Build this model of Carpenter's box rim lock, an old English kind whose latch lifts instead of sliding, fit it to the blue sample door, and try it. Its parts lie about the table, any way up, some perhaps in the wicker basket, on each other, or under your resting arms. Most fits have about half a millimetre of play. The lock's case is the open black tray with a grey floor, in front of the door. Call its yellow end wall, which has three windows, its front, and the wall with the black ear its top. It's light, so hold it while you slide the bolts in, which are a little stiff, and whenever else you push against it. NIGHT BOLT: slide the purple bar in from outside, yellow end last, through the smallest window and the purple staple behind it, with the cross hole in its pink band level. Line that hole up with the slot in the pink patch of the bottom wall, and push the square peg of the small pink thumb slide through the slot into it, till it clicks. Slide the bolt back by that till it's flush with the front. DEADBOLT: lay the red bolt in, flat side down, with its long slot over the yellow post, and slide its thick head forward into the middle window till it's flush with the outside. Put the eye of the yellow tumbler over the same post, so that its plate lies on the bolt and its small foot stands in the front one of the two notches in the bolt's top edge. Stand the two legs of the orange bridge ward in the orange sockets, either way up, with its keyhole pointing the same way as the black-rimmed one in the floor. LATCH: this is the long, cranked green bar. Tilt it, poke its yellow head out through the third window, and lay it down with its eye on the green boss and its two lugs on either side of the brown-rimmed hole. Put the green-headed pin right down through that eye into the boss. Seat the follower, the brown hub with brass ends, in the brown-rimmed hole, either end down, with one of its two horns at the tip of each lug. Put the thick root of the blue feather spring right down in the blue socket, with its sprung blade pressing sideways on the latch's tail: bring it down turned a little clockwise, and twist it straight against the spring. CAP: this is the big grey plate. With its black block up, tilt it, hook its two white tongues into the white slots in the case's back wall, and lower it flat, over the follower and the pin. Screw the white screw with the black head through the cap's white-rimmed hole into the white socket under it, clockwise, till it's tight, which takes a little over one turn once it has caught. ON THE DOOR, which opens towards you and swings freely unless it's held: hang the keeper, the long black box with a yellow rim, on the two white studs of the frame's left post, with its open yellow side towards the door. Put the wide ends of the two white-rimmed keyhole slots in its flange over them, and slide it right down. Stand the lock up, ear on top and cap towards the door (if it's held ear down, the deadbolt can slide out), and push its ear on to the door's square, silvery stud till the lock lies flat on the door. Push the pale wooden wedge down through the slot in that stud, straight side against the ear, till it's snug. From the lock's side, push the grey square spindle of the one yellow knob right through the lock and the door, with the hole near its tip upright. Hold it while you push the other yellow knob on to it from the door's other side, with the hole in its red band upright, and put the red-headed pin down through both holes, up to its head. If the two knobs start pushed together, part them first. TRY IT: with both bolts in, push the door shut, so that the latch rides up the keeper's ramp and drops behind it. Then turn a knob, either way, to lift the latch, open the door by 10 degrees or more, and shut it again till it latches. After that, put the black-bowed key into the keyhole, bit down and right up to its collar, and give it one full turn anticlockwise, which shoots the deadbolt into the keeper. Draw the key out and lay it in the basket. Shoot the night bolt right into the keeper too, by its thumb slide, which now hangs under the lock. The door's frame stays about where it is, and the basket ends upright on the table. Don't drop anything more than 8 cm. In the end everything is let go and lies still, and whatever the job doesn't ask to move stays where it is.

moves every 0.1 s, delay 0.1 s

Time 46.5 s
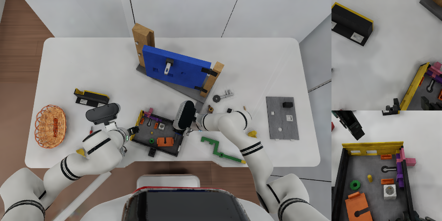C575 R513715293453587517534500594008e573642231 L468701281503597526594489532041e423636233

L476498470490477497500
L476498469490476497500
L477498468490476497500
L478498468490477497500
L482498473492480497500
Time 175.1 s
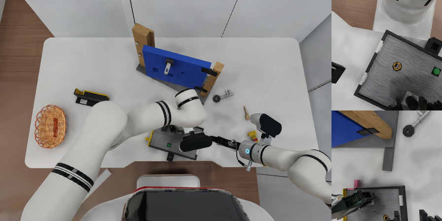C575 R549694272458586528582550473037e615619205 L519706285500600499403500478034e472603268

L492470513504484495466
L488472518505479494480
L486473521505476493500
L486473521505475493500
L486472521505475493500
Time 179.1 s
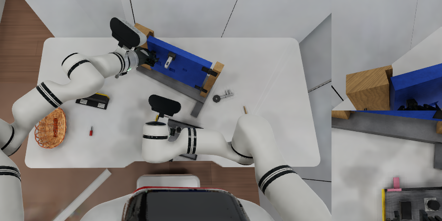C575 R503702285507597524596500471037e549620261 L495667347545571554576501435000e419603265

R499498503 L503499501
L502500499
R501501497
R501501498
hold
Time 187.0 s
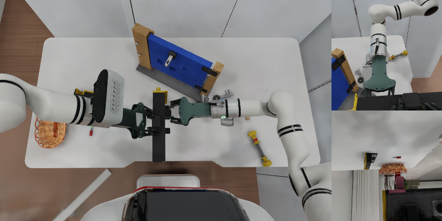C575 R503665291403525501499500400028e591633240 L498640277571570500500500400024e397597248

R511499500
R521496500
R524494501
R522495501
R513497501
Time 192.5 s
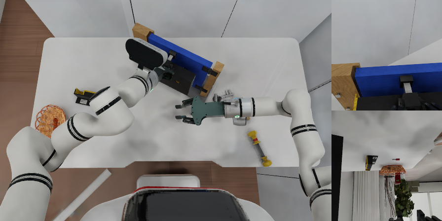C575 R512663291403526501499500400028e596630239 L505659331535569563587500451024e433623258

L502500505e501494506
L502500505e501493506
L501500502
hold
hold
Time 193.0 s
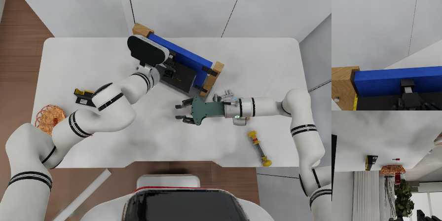C575 R512663291403526501499500400028e596630239 L506659333535569563587500451024e433622260

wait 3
L502500503
L503500505
L503500505
L502500503
L502500503
L502500504
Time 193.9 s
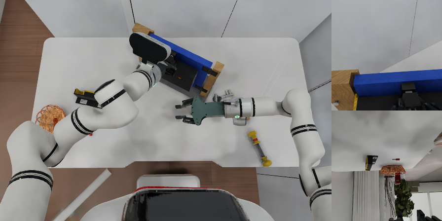C575 R512663291403526501499500400028e596630239 L507659335535569563587500451024e434621261

L503500505
L502500504
L501500502
hold
hold
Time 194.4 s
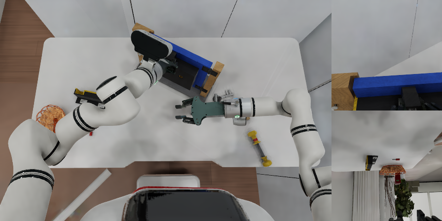C575 R512663291403526501499500400028e596630239 L508659336535569563587500451024e435620261

hold
R511504500507495495488 L500500501499500500517
R523509500513491490488 L500500501499500500517
R532513502516490486492 L500501500500500500514
R535514501518489485500 L500502498
R536513501519488484500 L500502498
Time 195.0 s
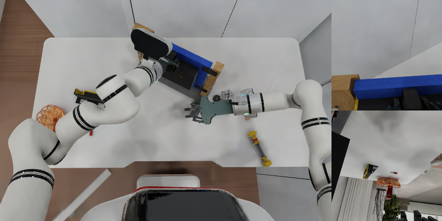C575 R522667291409541496513519403016e600625242 L508658337535569563587500451039e435620262

R536514501518488484500
R536514501518488484500 L497492492
R537514501518488484500 L493484484
R538514501518487485500 L490481484
R539516502517487484500 L488483485
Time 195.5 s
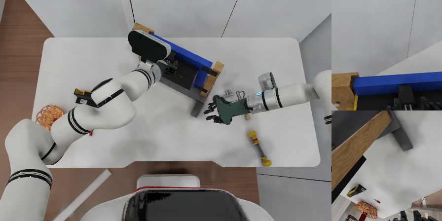C575 R540673291426567495543541420016e608618243 L507654332536569562587500451039e434619262

R539518503516486484500 L493490492
R539518503515484484500 L496498499
R539520504511482484500
R539521505509481485500e497494511
R539520506508481485500e496495510
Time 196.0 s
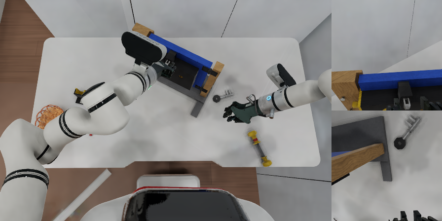C575 R560683291450586495576541450016e612612243 L505651329535570563587500451039e432618262

R537521505508480485500
R537521506508480484500
R539521507508481484500
R538520507508480485500
R538520507508480485500
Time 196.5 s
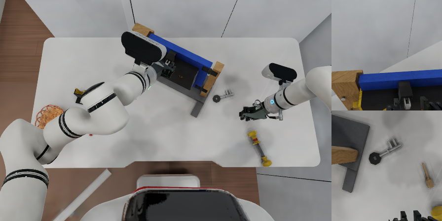C575 R580694293479598494597521488016e611610247 L504651329535570563587500451039e432618262

R532517506507484487500
R527515504506487489500
R514508502503493494500
R504502501
R500500501
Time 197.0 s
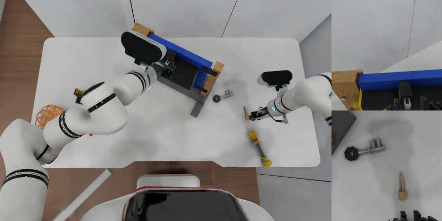C575 R593701294497600500599503512016e612610245 L504651329535570563587500451039e432618262

Re499504498
hold
R500502499
R500501499
hold
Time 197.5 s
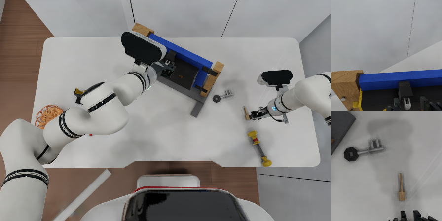C575 R593701294498600500599502512016e612611245 L504651329535570563587500451039e432618262

hold
hold
hold
hold
R498510512
R495521523501499500500
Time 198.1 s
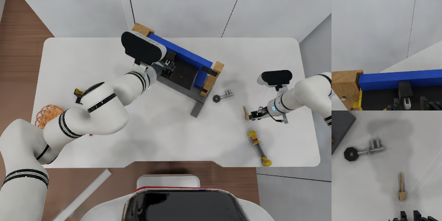C575 R593702295498600500599502512016e611611246 L504651329535570563587500451039e432618262

R491524526
R490523523
R493520515
R494518508
R497518503
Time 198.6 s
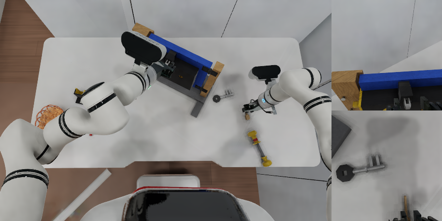C575 R591713305497600501599502513016e601615254 L504651329535570563587500451039e432618262

R498518501
R498510501500500499484
R499503501500500499484
R500500502500499500494
hold
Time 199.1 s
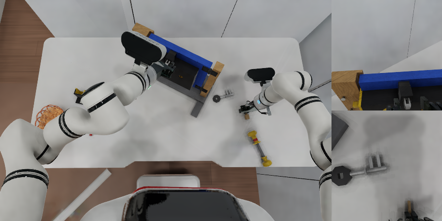C575 R591718305498600500599502513003e597617256 L504651329535570563587500451039e432618262

hold
hold
hold
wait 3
R500487500 L495505488498495492489
R499474499 L489510476497490484489
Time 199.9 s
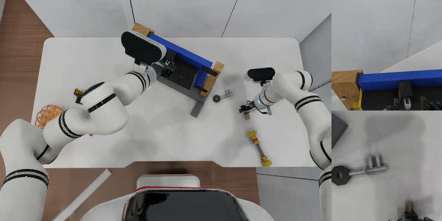C575 R590718305498600500599502514003e597616255 L504651329536569563588497452038e431620259

R498475499501502502497 L483517468496488479493
R495482497501505505497 L481518465495487477500
R482488493503508510497 L479519464494486476500
R472490492504511514498 L480518464495486476500
R466492488504514518497 L482519465494485476500
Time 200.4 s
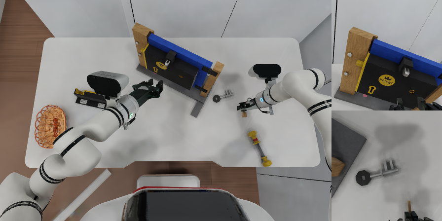C575 R582708305486599505599514505003e604616249 L496657313547558567587459473029e421635229

R462491488505515520497 L483519466494486476500e497497416
R460492486505515521497 L490520469493487475500e497487428
R458493486505515521497e497528453 L493524472492488475500
R457492487505516521497e489530451 L501526475492490475500
R455493486504516522497 L505526477492491475500
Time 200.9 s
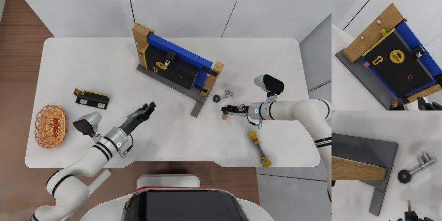C575 R561702301456586524586549484003e607626229 L492667297555543571563422498029e418633194

R456492487505516522497 L510525479492491475500
R456491488505516522497 L511526480492492475500
R456490488505516522497 L513525481493493475500
R455489489505516522497 L511523484494493476500
R455489489504517523497 L512517487496494480500
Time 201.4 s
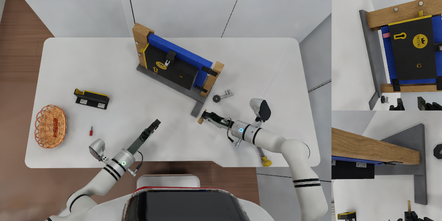C575 R538697296437561548554579472003e592637204 L497682285561528574520404521029e412630195

R456488490504517523497 L512513490497495483500e516513509
R457489491504517523497 L509504495499498490500
R457488492504518523498 L506499498
R463488494503516521497e477495483 L502498501
R475492496501513517498
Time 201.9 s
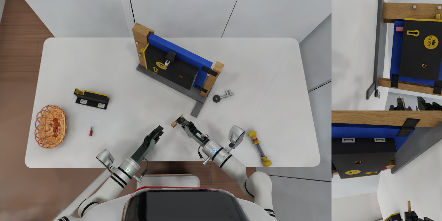C575 R513690291435528571514596475003e567639188 L500687281561520576500403526029e415633199

R493499499499508509498 L502499500
R500500500498503504498 L502499499e502500496
hold
hold
hold
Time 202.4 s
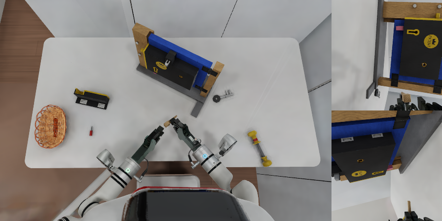C575 R509690291439521577500597474003e565638187 L500687281562520576500403526029e416634199

hold
L507503508
L514505517501500501500
L515504518
L512503514
L506502508500500500471
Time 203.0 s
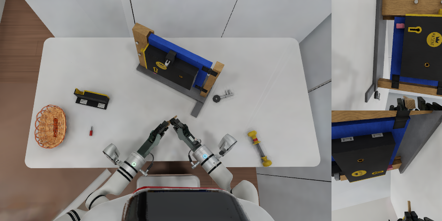C575 R509689291439521577500597474003e566638186 L505688286562520576500403525029e420636202

L502501503500500500471
L499501501499499500484
L499501500499499500488
L499501500500500500488
L499501500500500500488
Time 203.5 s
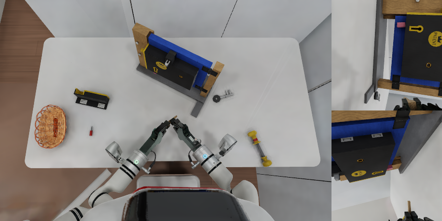C575 R509690291439521577500596474003e566638186 L506689288561520576500403525013e421637202

hold
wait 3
R500500500500500500514
R500500500500500500510
R500500500500500500506
hold
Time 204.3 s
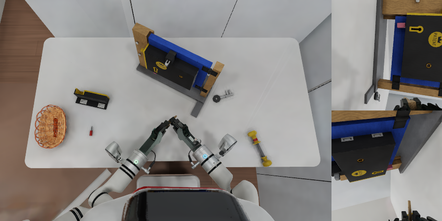C575 R509689291439521577500597474012e566638186 L506689288561520576500403525013e421637202

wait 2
R507498493
R513496485
R515497481
R514498482e517491487
R508499490e515495494
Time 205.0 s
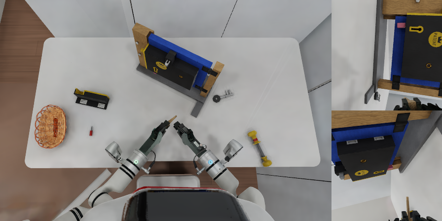C575 R513687285439520577500597474012e568636182 L506689288561520576500403525013e421637203

R505502497
L500491508500506508490
L500482516500511515490
L498474521501514519490
L500477518499516521490
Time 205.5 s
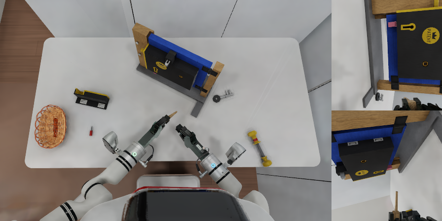C575 R515687284439521577500596474012e571635180 L506684293565529570517404523013e417635205

Re511500503 L501474520499516521490
Re512500503 L502474520500517522490
R503502501 L503472521501517522490
L502471522502517523490
L502470522502518523490
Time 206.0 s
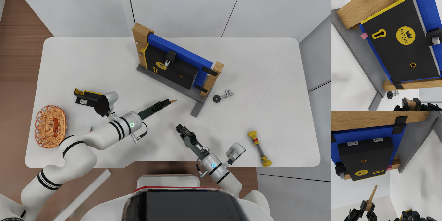C575 R515687284439521577500597474012e574635181 L506671304566556551558420513013e414631225

L502469522502518523490e497446587
Re510500503 L501469524501517523490
Re511499503 L500468526502517522490
R502501499 L501466525502517521490
L502467523501516521490
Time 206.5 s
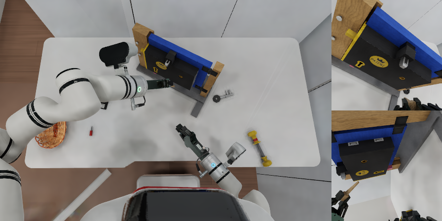C575 R515687284439521577500597474012e576635182 L505657315551580533586450489013e419605263

L503466523501516521490
L503467522501517522490
L504468520501516521490
Re508500503 L506469519500515520490
Re509500504 L506479513500512515490
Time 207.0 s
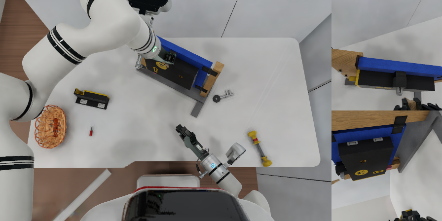C575 R515687283439521577500597474012e576635182 L504643328523594524591487461013e443580276

L508488507500508510490
L504504504500505506490
L504513502500502503490
L501511500
L501504500
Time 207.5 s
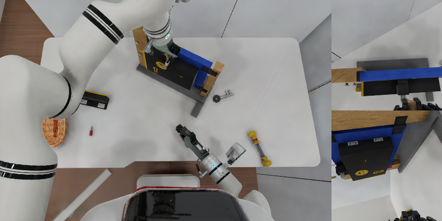C575 R515687284439521577500597474012e578635182 L506641332513597522588499452013e460572275

hold
hold
hold
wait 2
L501499501500501499490
L501502501
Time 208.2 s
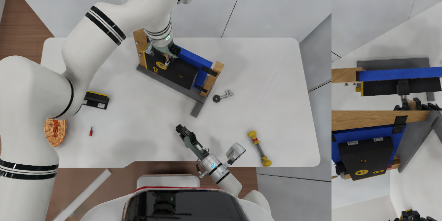C575 R515687284439521577500597474012e579635182 L506642332513597522587500451013e460573275

L500505500
L500507499
L500505500
L499504500
L499505500
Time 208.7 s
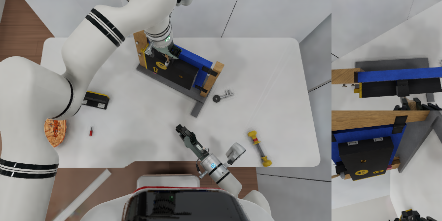C575 R515687284439521577500597474012e579635182 L506644332514597522587499451013e460574276

L499506500
L500506500
L500504500
hold
hold
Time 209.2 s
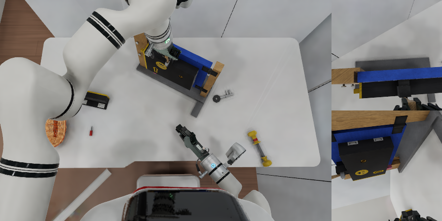C575 R515687284439521577500597474012e579635182 L506646332514597522587499451013e459575276

hold
L500506500
L501510500
L500511500
L501510500
L500508500
L500504500
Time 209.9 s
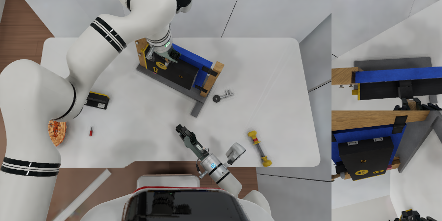C575 R515687284439521577500597474012e579635182 L506650332514597522587499451013e459578276

L500504500
L500505500
L500506500
L500505500
L500504500
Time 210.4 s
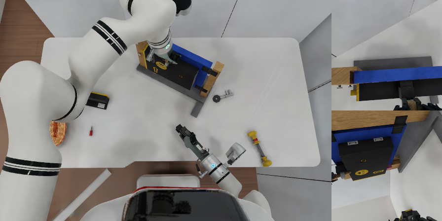C575 R515687284439521577500597474012e579634182 L506652332514597522587499451013e459579276

L500504500
L500504500
L500504500
L500504500
L500504500
L500504500
L500504500
L500504500
L500504500
L500504500
L500504500
L500504500
L500504500
R514501497501497491540 L500504500500500500520
R529502494501494483540 L500504500500500500520
R541505491500492477526 L500502499500500500515
R544506488500491474507
